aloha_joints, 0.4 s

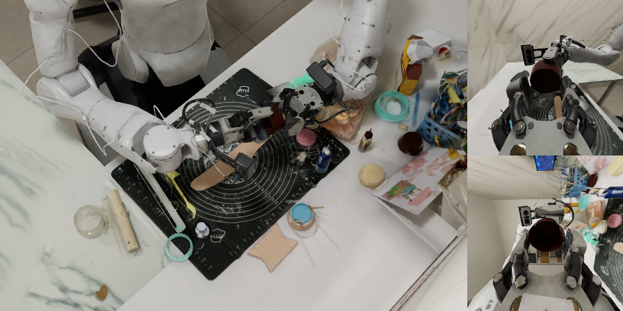R joints -69 -76 65 -96 17 13 55, 391 76 271, 17 99 0, 0 0 -100, 69. L joints 8 -40 33 -85 40 -25 65, 393 94 267, 15 -97 18, -99 -16 0, 58. Camera 952 -301 1424, -40 21 -89, 46 89 0
[0.132, -0.695, 0.577, -1.481, 0.705, -0.435, 1.135, 0.48, -1.213, -1.322, 1.136, -1.684, 0.298, 0.219, 0.961, 0.57]

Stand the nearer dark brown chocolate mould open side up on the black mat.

[0.129, -0.693, 0.577, -1.489, 0.698, -0.433, 1.127, 0.75, -1.212, -1.322, 1.136, -1.684, 0.297, 0.219, 0.961, 0.23]
